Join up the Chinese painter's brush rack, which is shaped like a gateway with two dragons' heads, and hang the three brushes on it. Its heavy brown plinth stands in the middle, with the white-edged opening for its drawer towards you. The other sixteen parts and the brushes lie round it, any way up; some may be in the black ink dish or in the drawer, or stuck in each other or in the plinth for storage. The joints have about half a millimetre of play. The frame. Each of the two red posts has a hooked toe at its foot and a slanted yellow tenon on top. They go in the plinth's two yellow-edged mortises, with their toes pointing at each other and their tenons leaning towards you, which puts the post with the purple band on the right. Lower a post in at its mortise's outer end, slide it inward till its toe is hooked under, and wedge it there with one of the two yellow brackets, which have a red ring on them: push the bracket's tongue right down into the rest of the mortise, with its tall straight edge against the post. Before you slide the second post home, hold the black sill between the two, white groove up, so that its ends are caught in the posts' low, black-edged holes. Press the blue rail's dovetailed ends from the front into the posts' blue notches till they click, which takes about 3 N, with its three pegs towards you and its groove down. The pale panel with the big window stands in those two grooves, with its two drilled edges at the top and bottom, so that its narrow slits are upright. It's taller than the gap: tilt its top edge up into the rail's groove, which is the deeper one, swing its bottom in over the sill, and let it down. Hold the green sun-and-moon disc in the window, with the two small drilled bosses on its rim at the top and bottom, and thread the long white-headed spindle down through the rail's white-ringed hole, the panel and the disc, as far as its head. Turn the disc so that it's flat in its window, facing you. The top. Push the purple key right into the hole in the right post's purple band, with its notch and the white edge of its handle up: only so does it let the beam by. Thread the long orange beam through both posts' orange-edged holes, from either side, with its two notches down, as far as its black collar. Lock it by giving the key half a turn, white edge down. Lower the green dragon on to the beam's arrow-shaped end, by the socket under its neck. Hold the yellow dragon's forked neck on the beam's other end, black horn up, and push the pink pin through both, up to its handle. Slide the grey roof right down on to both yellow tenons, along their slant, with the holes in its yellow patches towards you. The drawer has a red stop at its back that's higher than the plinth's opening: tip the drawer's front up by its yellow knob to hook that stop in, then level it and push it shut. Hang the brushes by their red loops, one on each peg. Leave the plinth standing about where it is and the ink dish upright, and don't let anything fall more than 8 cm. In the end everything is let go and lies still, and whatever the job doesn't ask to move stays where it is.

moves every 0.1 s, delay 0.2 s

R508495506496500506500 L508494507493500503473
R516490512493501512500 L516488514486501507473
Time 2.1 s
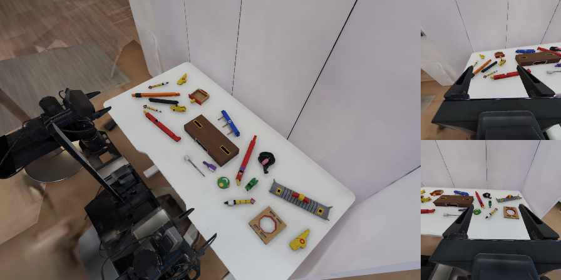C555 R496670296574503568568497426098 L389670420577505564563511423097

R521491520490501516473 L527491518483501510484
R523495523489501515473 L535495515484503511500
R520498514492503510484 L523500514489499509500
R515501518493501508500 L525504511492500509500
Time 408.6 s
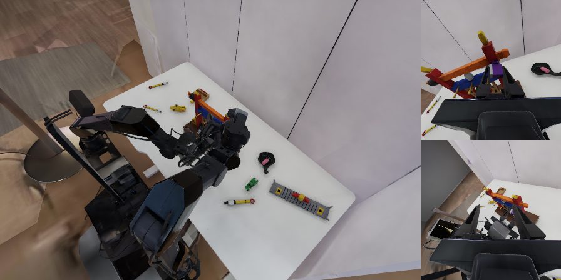C555 R506644373488524596586552498070 L512674387570502572567535434026

L501499500487500487500
L501499500487500487500
L501498499487500487500
L501498499486500487500
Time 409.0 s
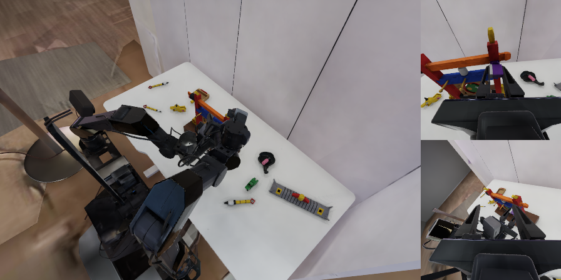C555 R506644373488524596586552498070 L512674387570503571571509430026

L501498499486500487500
L500498499487501487500
L500498499487501487500
L500497499486500486500
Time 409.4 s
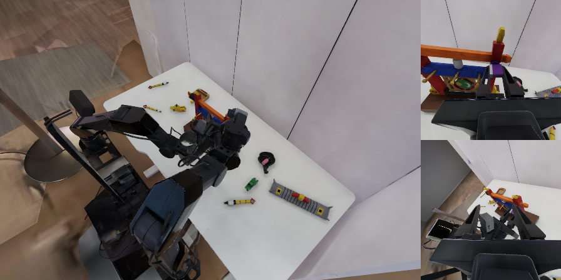C555 R506644373488524596586552498070 L513674387571503570570482431026

L500497500487500487500
L500498500487500487500
L500498500486500487500
L500498500486500487500
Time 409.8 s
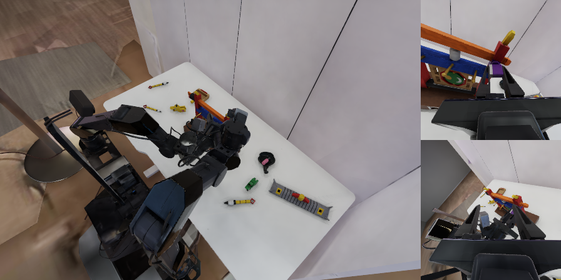C555 R506644373488524596586552498070 L513674387572503570564456437026

L500498500487500487500
L500498500487500487500
L500498500487500487500
L500498500487500487500
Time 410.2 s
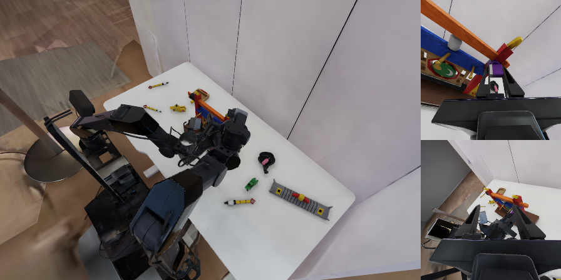C555 R506644373488524596586552498070 L513674387572503569553433448026

L499498500486500487500
L499498501486500487500
L499498501487500487500
L500498501487500487500
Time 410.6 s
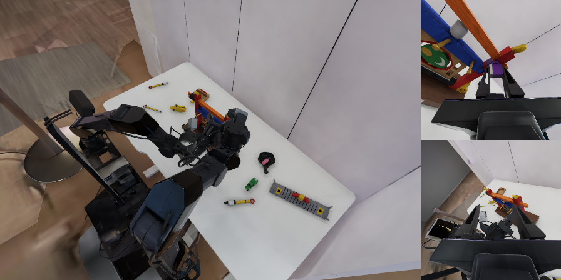C555 R506644373488524596586552498070 L513674386573503568538415463026

L500498501486500486500
L500498501486500486500
L499498501487499487500
L499498501487499487500
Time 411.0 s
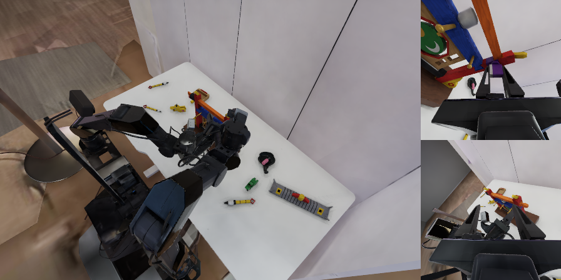C555 R506644373488524596586552498070 L513674387574502568520404481026

L499498501486499487500
L499498501486500487500
L499498501493500492500
hold
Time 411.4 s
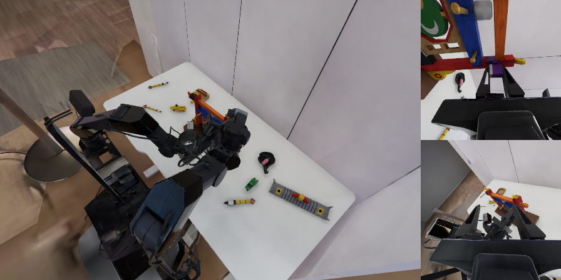C555 R506644373488524596586552498070 L513674387574501567501400500026

hold
hold
hold
hold
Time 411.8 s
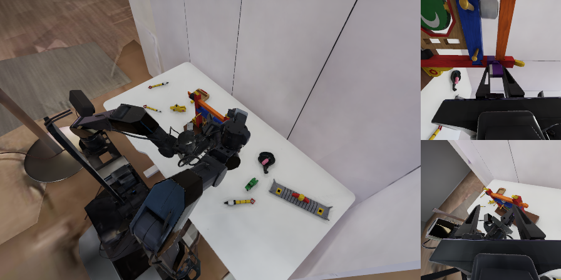C555 R506644373488524596586552498070 L513674387574501567499400502026

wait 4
L500499501500499500514
L500499500500499500514
L500500500500500500510
hold
hold
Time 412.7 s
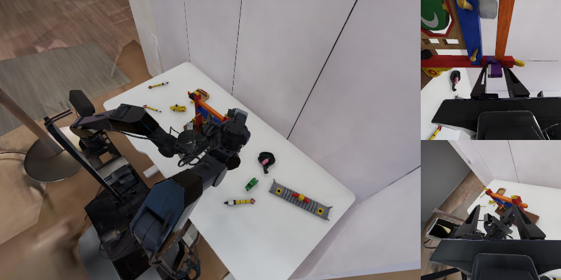C555 R506644373488524596586552498070 L513673387574500567499400502038

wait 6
R503500498500497499500 L490501489
R506500497501495497500 L479500479
R514510498503492494468 L483499480
R517520501504488491468 L493498488
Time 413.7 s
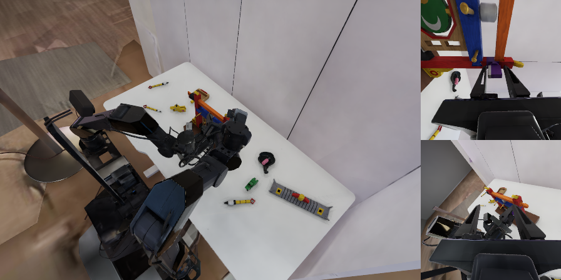C555 R506644373484524596587550502070 L509674385573500569499400502039

R520531503502487492480
R520534503502487493500 L500500503
R519534504502488492500
R519535505502488492500
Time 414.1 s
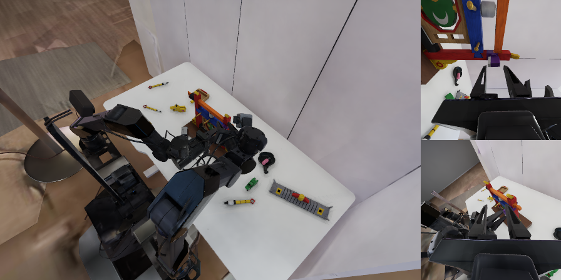C555 R511653373468521592590537523039 L508673381574500567499400502039

R517535507502487493500
R517535508503487493500
R515536509503486493500
R515536509502486493500
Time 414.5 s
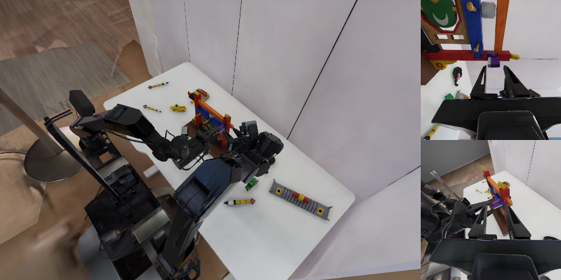C555 R517666375454522586588522542039 L508673382574500567499400502039

R512536512502487493500
R509535515502487493500
R504524511500491497500
R502521511500493498500
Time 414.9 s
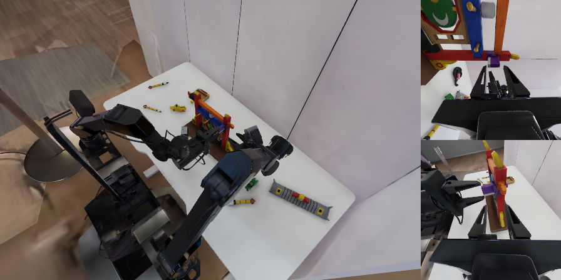C555 R521679378441525577580508559039 L508673382574500567499400502039

R499519512501493496500
R498519513501493496500
R498519510500494497500
R496513509500496498500
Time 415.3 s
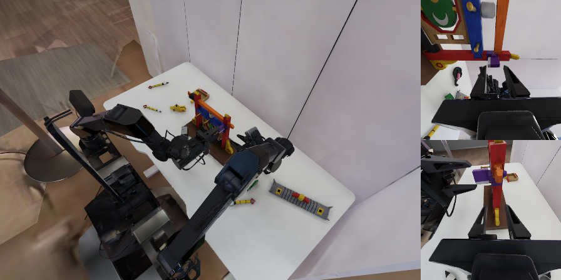C555 R522686382435526572575504566039 L508673382574500567499400502039

R495509509
R493506508
R493505506500498499500
R494504506
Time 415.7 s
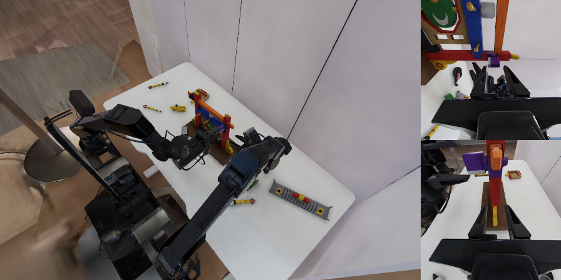C555 R521691385434527570573503568039 L508673382574500567499400502039

R494505507
R494506506500498499500
R495504503
R497502502
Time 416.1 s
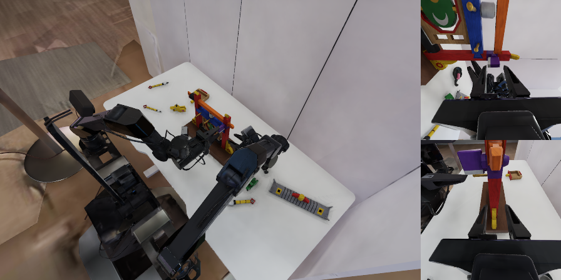C555 R520692386433528569572501569039 L508673382574500567499400502039

R498501502
R498501501
R498501501
hold
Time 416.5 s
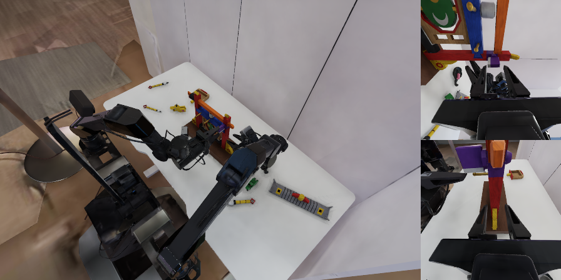C555 R519693387433528568571501570039 L508673382574500567499400502039

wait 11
R495500505
R490500508
R487501507
R490499506
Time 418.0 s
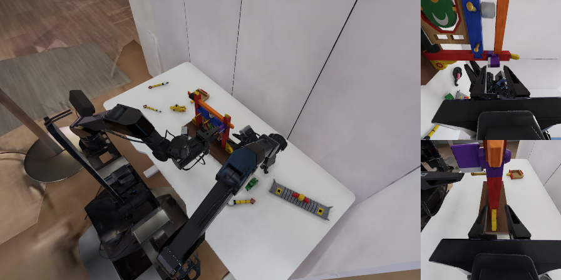C555 R518694389432528568571502570039 L508673382574500567499400502039

R493500505
R494501505
R494500505
R494500505
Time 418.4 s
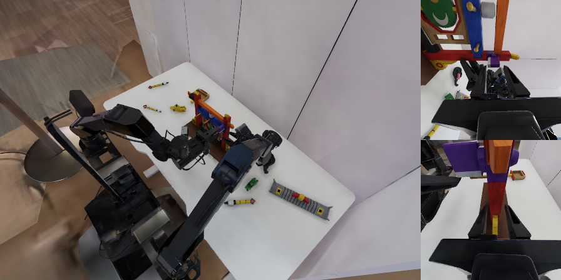C555 R515694391432528568571502570039 L508673382574500567499400502039

R494500504
R495500503
R497500501501501500462
R499499500501501500462
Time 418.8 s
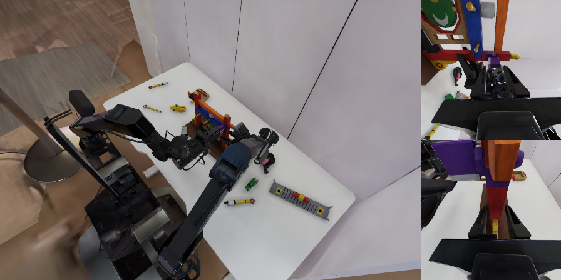C555 R513695393432528568571502570039 L508673382574500567499400502039

R499499498500500500476
R500499499500500500479
R500499499500500500479
R501499499500500500479
